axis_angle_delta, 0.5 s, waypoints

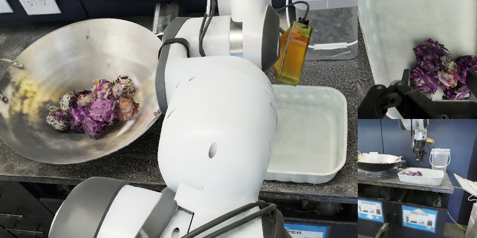R 734 -96 146, 4 0 -100, -99 15 -4, 79. Camera 158 -196 873, 56 29 -78, 20 -96 -21

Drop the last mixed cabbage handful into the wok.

position: 0.1 -0.1 -12.4; rotation: 0.38 0.63 0.68 3.1; gripper: 7.8
